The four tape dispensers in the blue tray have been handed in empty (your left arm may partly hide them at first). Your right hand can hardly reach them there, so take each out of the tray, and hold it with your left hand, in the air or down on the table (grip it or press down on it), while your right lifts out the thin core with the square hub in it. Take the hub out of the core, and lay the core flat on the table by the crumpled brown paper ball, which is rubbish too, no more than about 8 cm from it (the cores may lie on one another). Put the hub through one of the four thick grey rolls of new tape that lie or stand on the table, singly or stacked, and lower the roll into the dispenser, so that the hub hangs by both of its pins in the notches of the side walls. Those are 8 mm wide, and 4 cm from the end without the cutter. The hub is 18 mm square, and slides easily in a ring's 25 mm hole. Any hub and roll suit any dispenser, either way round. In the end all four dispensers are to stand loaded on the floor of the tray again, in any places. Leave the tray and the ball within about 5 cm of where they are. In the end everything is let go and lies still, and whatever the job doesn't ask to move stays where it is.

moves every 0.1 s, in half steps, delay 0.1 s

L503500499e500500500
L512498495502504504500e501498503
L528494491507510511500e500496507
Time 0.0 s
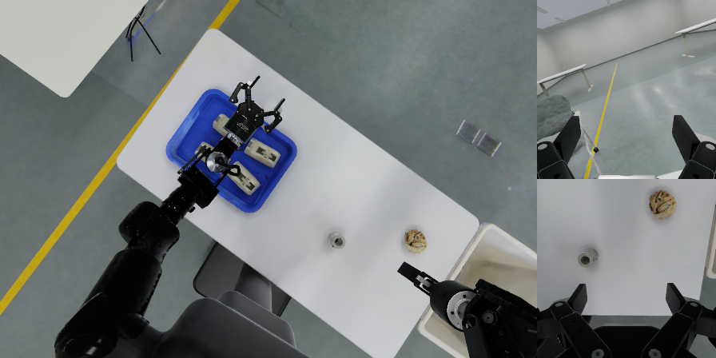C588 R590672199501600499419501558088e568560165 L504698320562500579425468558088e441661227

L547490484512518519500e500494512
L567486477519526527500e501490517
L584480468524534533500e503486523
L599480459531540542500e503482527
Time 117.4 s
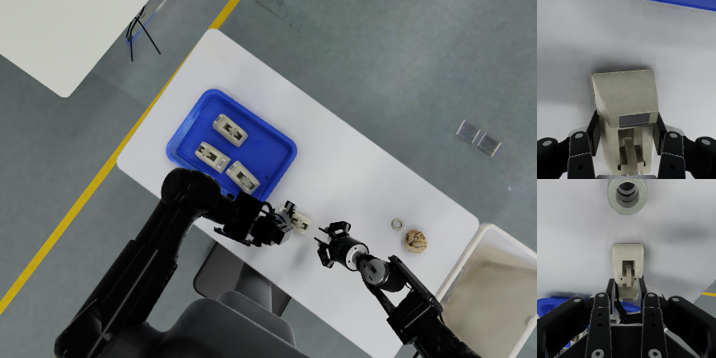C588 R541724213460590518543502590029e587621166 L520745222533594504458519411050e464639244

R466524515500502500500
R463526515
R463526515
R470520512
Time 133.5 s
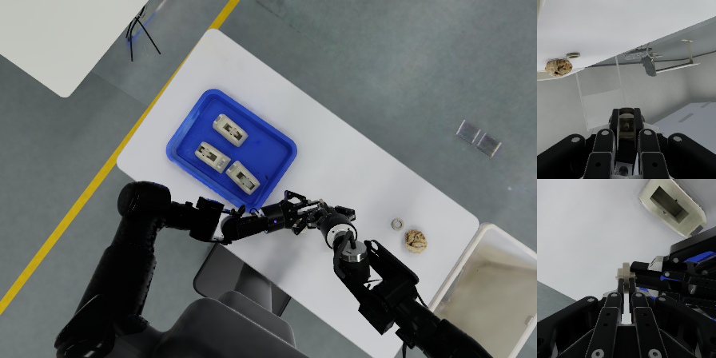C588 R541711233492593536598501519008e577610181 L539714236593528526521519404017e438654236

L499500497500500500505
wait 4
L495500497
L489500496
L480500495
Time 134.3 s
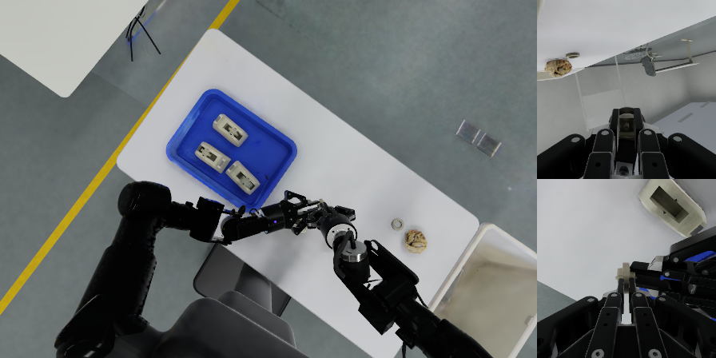C588 R541711233492593536598501519008e577610181 L539713236593528526521520404017e438654236

L473500495
L465500493490500508500
R504500500 L461502491484498516500
R504500500 L467502492485498514500
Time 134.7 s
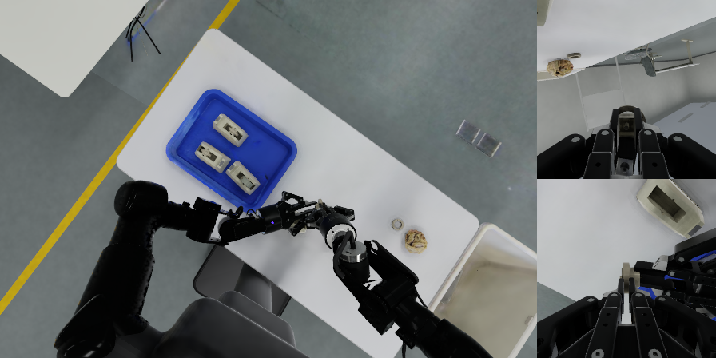C588 R540711233491593536598502519008e577610181 L537713235592529526521519404017e436654237

R504500500 L468502491481498521500
R504500500 L470502492478498524500
R504500500 L470500496476496528500
L477500500481496524500
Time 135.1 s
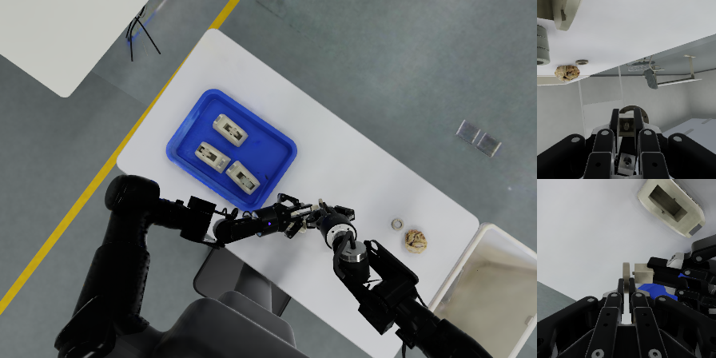C588 R540711233491593537598502519008e577610181 L533714233589539523520512403017e432651239

L477498500480496523500
L477498500480496523500
L478498498478496524500
L478498498478496524500e479480511
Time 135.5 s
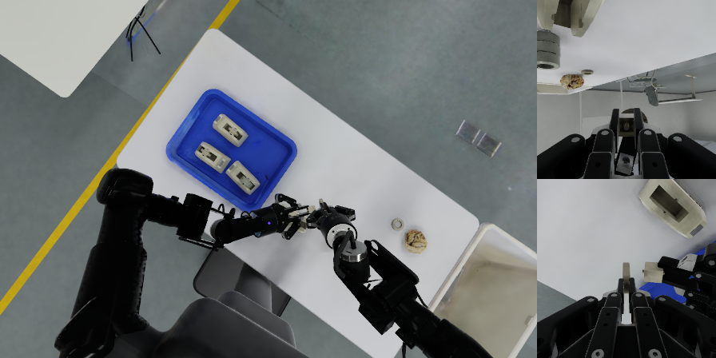C588 R541711233492593536598502519008e577610181 L531714233585549520520506402017e430648242

L483498501484496519500e483486506
L487498502488496512500
L491500504493498508500
L493500503495498504500
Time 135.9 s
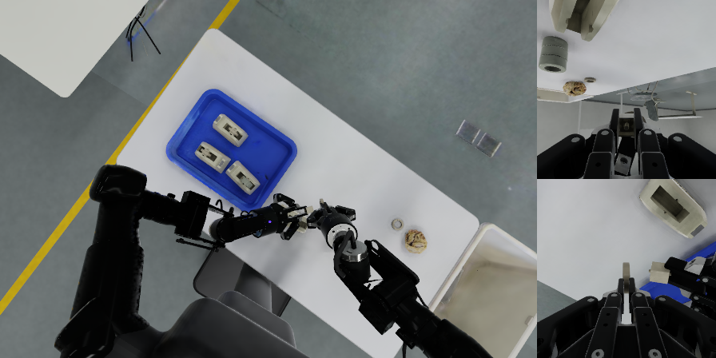C588 R541711233492593536598501519008e577610181 L530714232582555518521502402017e429646243

L495500504
L497500505
L497502505
L497502505
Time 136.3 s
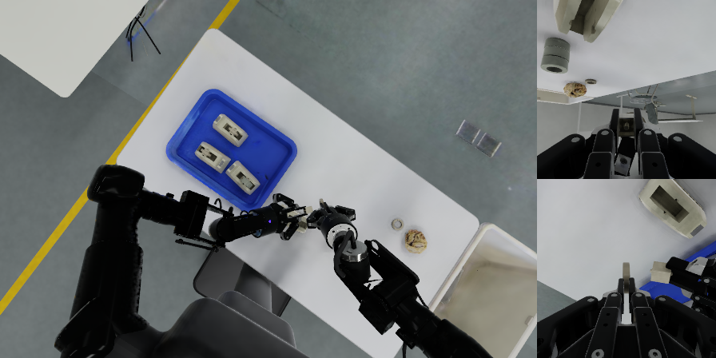C588 R541711233492593536598502519008e577609181 L529713232581556518521501402017e428646243

L498502503
hold
hold
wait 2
R504502500e501500498
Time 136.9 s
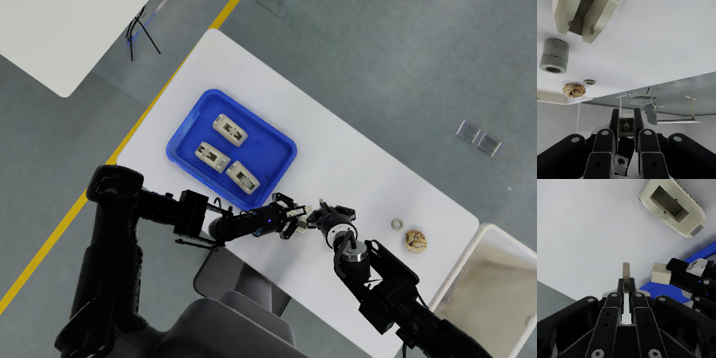C588 R541711233492593536598502519008e577609181 L529714233581557518522500402017e428646243

R518506506503500495500e504504498
R538512511508498491500e507510492
R564522517512498484500e512518488
R591532519516498477500e516528481
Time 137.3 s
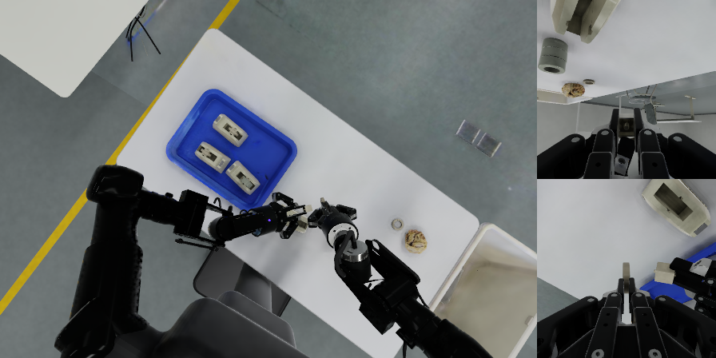C588 R543711234493592538598499519008e578610180 L529714233581556518522501402017e428646243

R618540521518496469500e520536475
R640546518521492464500e523544469
R661552514522490455500e526550464
R675556506522486451500e527554458
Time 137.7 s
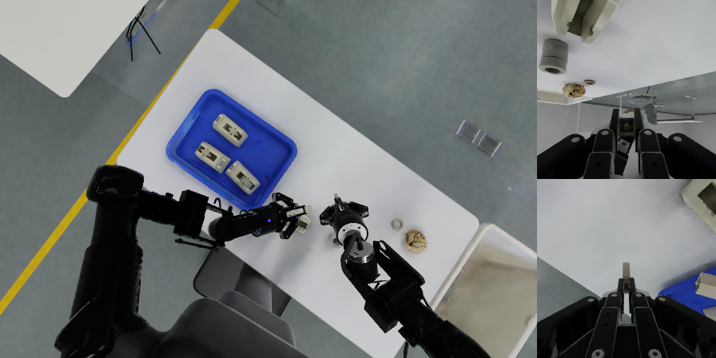C588 R557716237504589546597486521008e580614177 L529714233581556518521501402017e428646243

R681558493521480445500e529558452
R684560479520474442500e529560447
R680560463517468440500e529562440
R672562446512462437500e526562436
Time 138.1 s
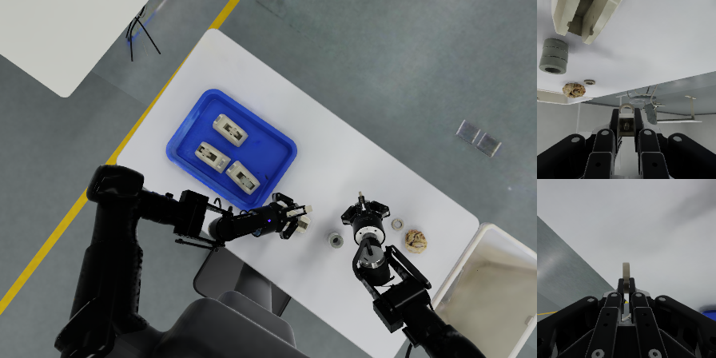C588 R575721238516583553591467525008e582620173 L529714233581556518521501402017e428646243

R657564431507456437500e525562434
R641566416502450438500e522560432
R624566404497446442500e520556431
R603568394492442447500e519552430
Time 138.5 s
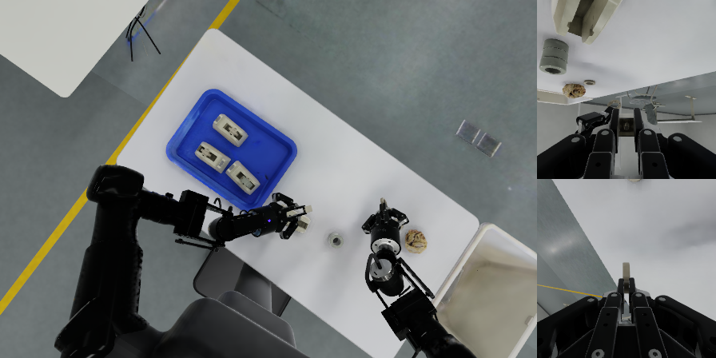C588 R596728231527574561573443538008e585627165 L529714233581556518521501402017e428646243

R585570385487442451500e516548430
R566570381483442458500e512544433
R550568381480444463500e509538438
R536564384479448469500e508534444
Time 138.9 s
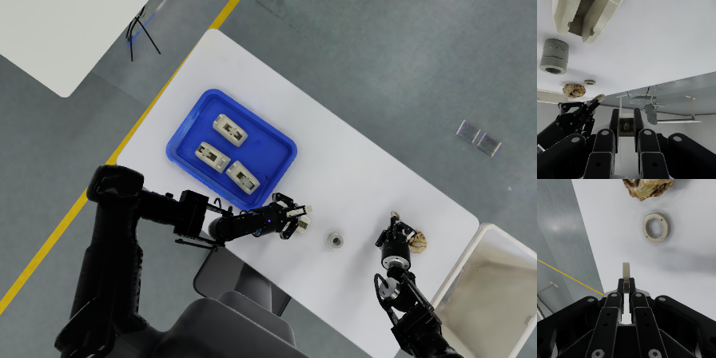C588 R605734222527572564554433552008e587632159 L529714233581556518521501402017e428646243

R525558392480454474500e506528450
R517550405482462480500e504522458
R511540423486470485500e502518469
R507528446490480489500e502512478
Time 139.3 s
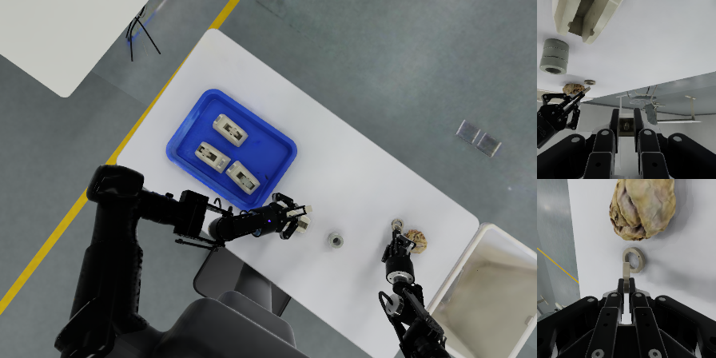C588 R609740211524574564536433565008e588635154 L529714233581556518521501402017e428646243

R505518464492488493500
R504512474496492495500
R501508482497496498500
R501508487
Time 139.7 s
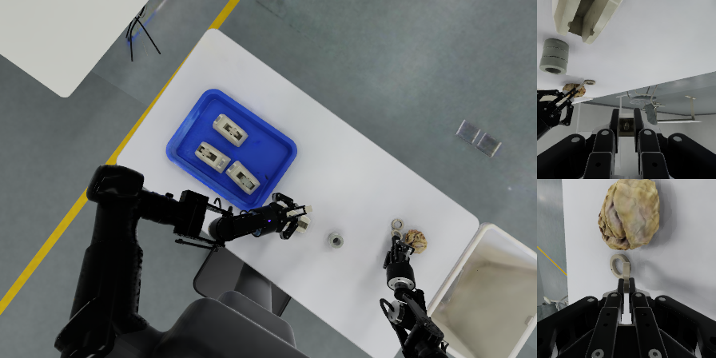C588 R610742207522575563530434569008e588636152 L529714233581556518521501402017e428646243

R502506489
R502504492
R500502496
hold
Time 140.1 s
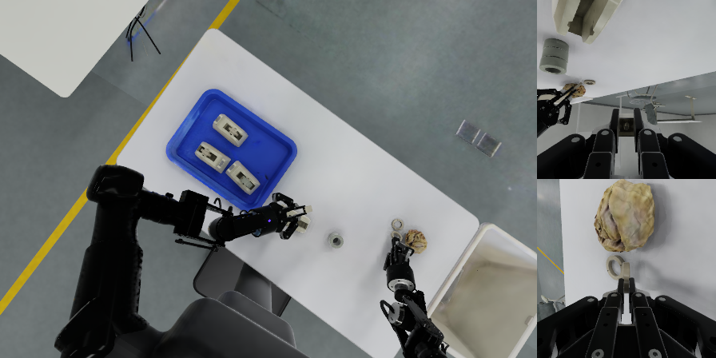C588 R610742206522575562529434569008e588636151 L529714233581556518521501402017e428646243

hold
hold
hold
R499504502500500500490
R499508502
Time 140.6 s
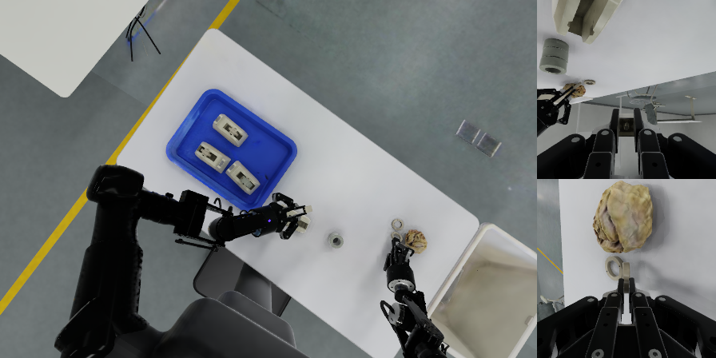C588 R610743205522575562529434570008e588636151 L529714233581556518521501402017e428646243

R499508502500500500516
R498506503500500500516
R496504502500500500512
R496504502
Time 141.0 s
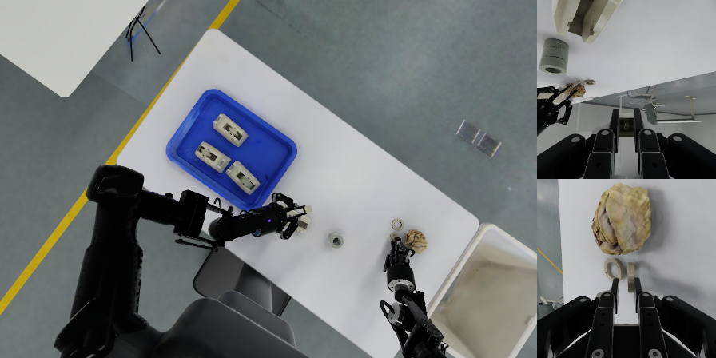C588 R611743205522575562529434570021e588637151 L529714233581556518521501402017e428646243

R496502502
hold
hold
hold
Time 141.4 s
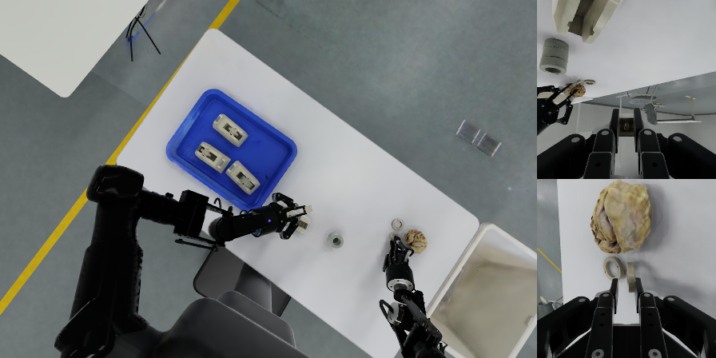C588 R610744205522575562529434570022e587637151 L529714233581556518521501402017e428646243

hold
R499490495
R497482489
R496472484
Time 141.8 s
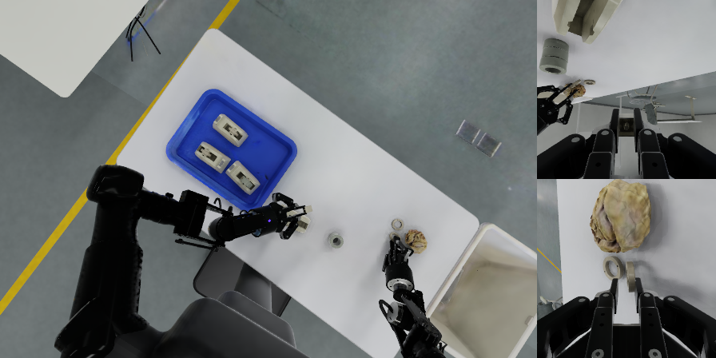C588 R609744205522575562529434570022e588637151 L529714233581556518521501402017e428646243

R499462483
R499456486501498498518e530460473
R498454487501498498518e532460470
R501450491503500499510
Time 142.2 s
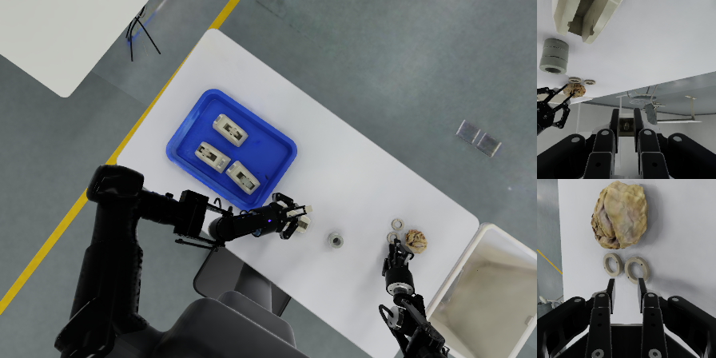C588 R609741203522576562529435570033e590633150 L529714233581556518521501402017e428646243

R500448496
R502446497
R503446499
R503446499
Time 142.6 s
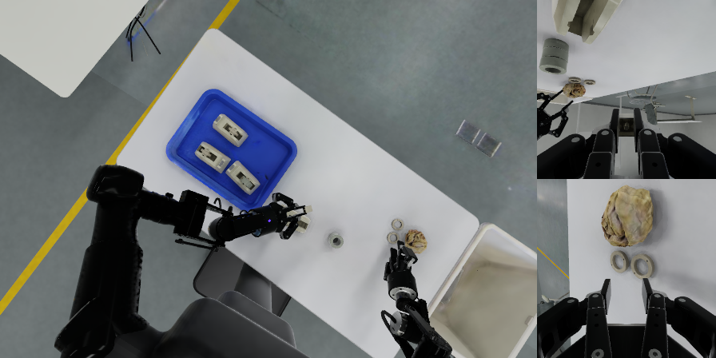C588 R608736202522575562529434570039e593629147 L529714233581556518521501402017e428646243

R503446499
R502456501e517466475
R503468499e513476478
R503478502
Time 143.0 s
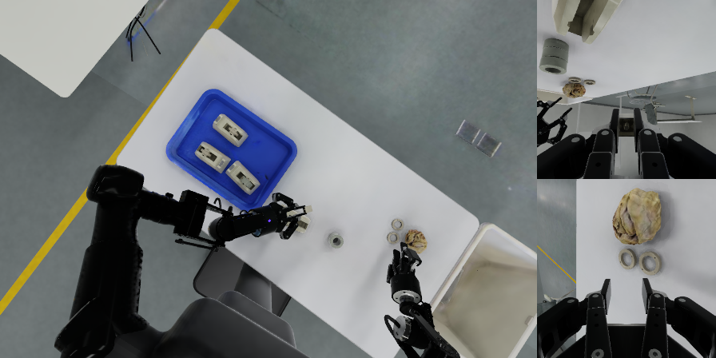C588 R608731202522575562529434569039e595625145 L529714233581556518521501402017e428646243

R503484502
R503488502
R503492502
R503494502
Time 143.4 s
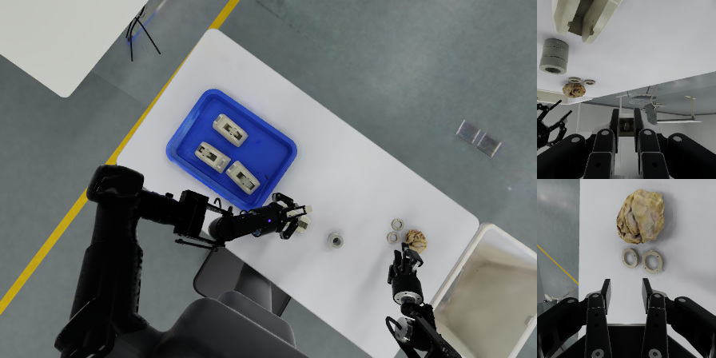C588 R608729202522575562529434569039e596623143 L529714233581556518521501402017e428646243

R502496501
hold
hold
hold
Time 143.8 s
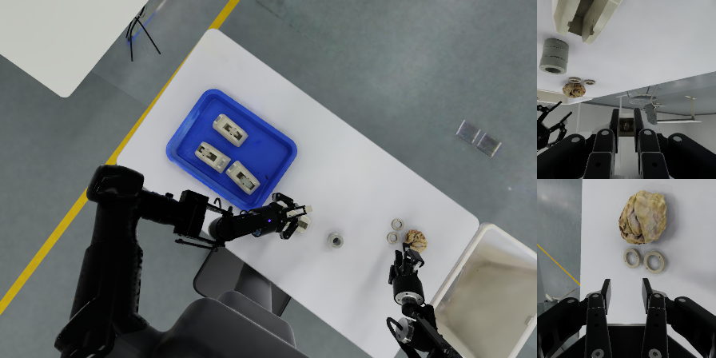C588 R609728202522575562529434569039e596623143 L529714233581556518521501402017e428646243

hold
R487508499500504507500e498504499
R449520493503514527500e497516493
R394534491507532555500e491532483
R334544490512550586500e485550470
R288540493517568612500e479566457
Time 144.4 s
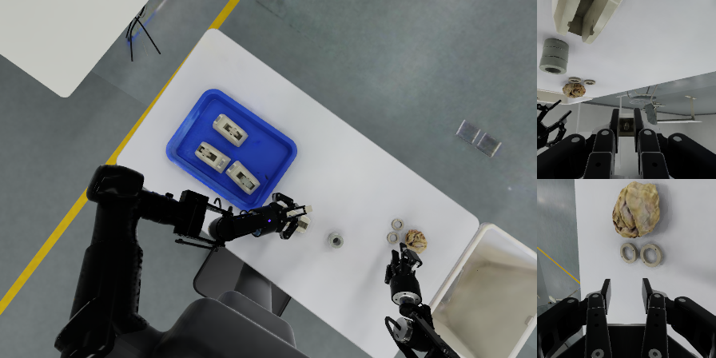C588 R602730201517576562542437565039e596625141 L529714233581556518521501402017e428646243

R263526499521584629500e473576447
R265504507522594636500e469578439
R287484513522598632500e465574437
R327472518520592619500e466566440
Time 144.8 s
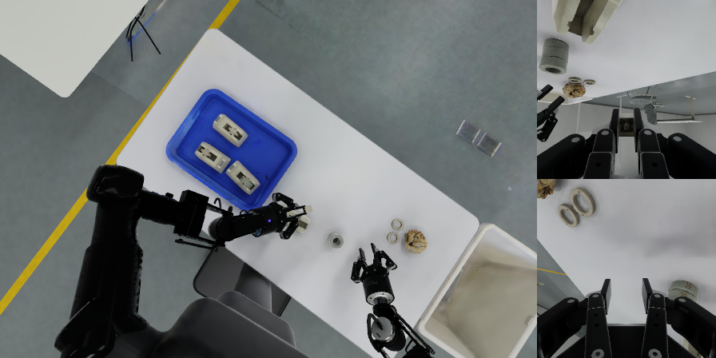C588 R579735200502576565580460544039e594631137 L529714233581556518521501402017e428646243

R370470516517574594500e471552450
R414476512511554567500e478536463
R444482508507536544500
R465488505504522528500
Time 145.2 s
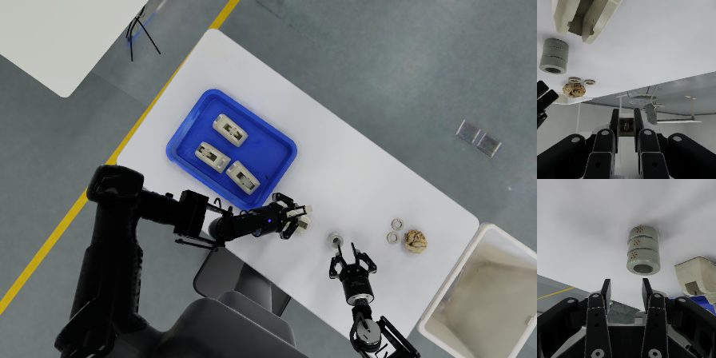C588 R562733202494571570598492516039e591637132 L529714233581556518521501402017e428646243

R477494503503514518500
R483496501503508511500
R487498499500506507500
R489500498
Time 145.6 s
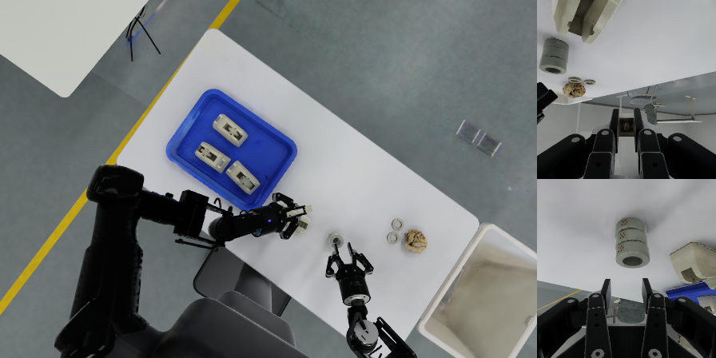C588 R559732202494569572600500509039e590639130 L529714233581556518521501402017e428646243

R494500499
hold
hold
R504502500
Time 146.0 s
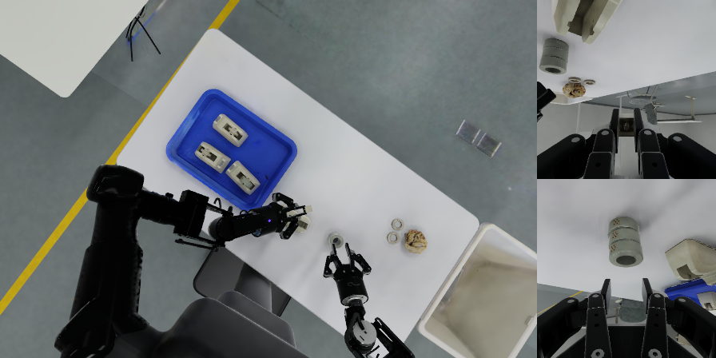C588 R557731202493569572600503507039e589639130 L529714233581556518521501402017e428646243

R504502500
R504502500
R504502500
R504500500
R504500500
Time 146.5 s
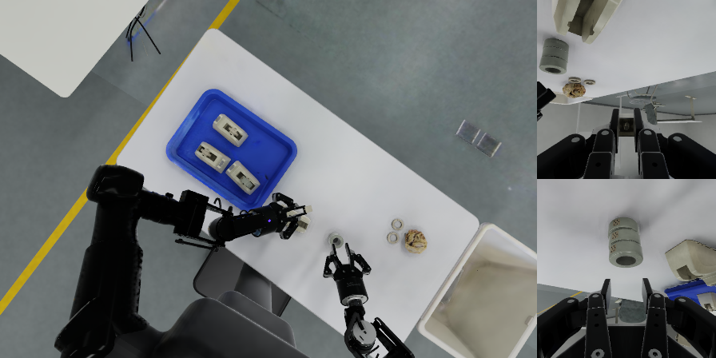C588 R557732202493569572600502507039e589639130 L529714233581556518521501402017e428646243

hold
hold
hold
hold
R500500500502500501524
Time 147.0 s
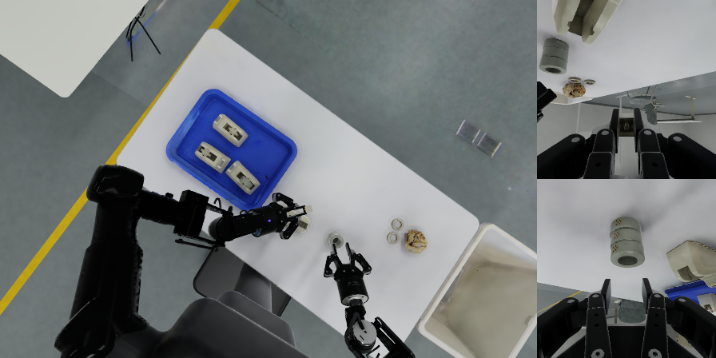C588 R558732202493569572600501508039e589639130 L529714233581556518521501402017e428646243

R500500500502500501524
R500500500502500501514
hold
hold
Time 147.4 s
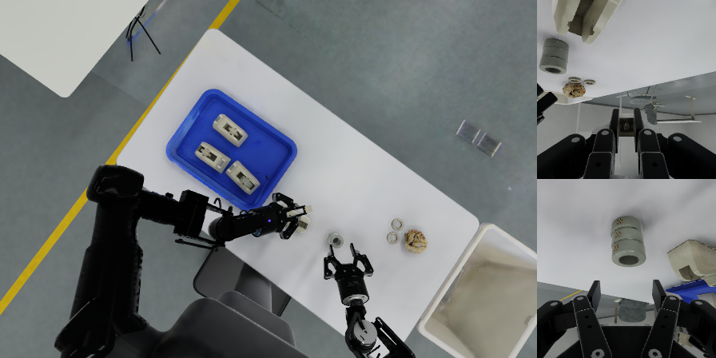C588 R558731203494569572600501508062e589639130 L529714233581556518521501402017e428646243

hold
hold
R498504499
R497508501
R498518503
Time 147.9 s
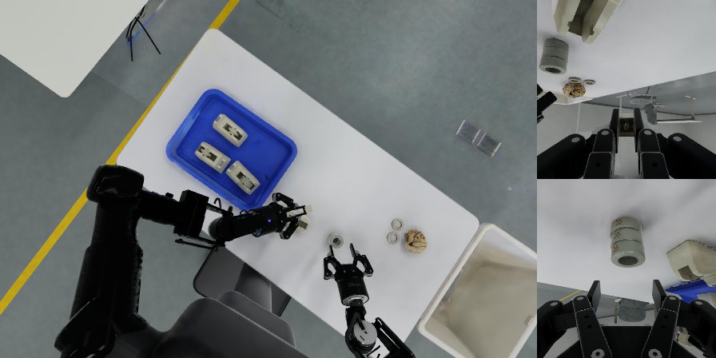C588 R558732202493569572600502508062e589639130 L529714233581556518521501402017e428646243

R496528507
R494538510
R494536510
R494536510
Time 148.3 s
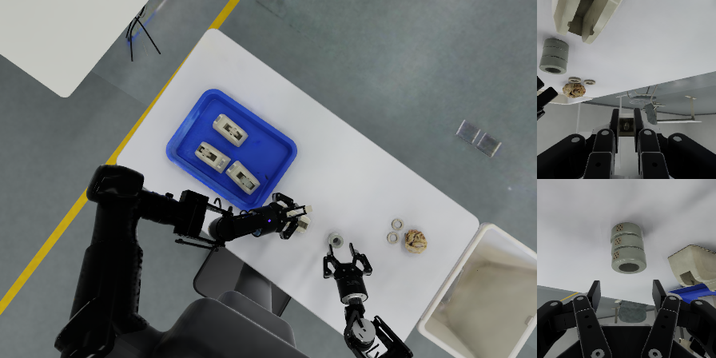C588 R558735203494569572600501508062e588641131 L529714233581556518521501402017e428646243

R494536510
R494532510
R494528510
R496524511
